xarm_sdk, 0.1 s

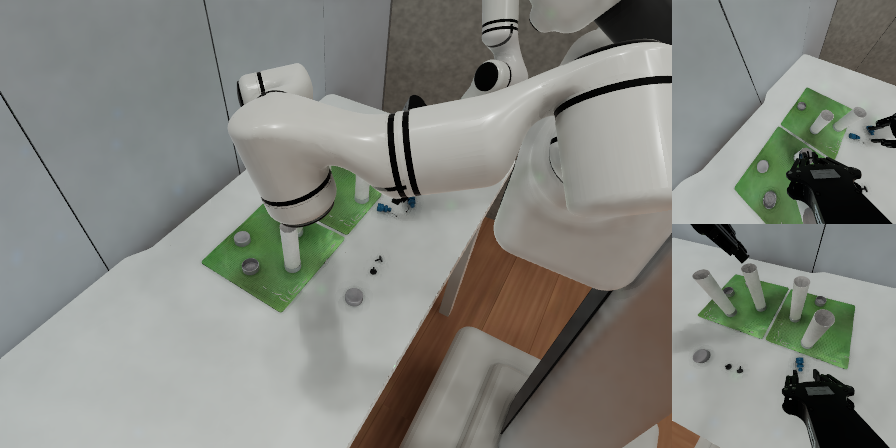R 303 -121 62, 41 16 -90, 37 -93 0, 35. L 456 64 157, 27 -37 -89, -81 -59 0, 13. Camera 22 571 747, 37 -57 -73, -84 -54 0
right.set_servo_cartesian([302.6, -121.2, 62.3, -179.9, -26.0, 21.8])
right.set_gripper_position(478)
left.set_servo_cartesian([456.1, 64.1, 156.9, -179.9, -27.5, -54.1])
left.set_gripper_position(183)

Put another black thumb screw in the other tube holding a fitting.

right.set_servo_cartesian([302.8, -121.0, 62.5, -179.9, -26.1, 21.8])
right.set_gripper_position(499)
left.set_servo_cartesian([458.0, 61.6, 158.0, -179.9, -27.7, -54.1])
left.set_gripper_position(0)
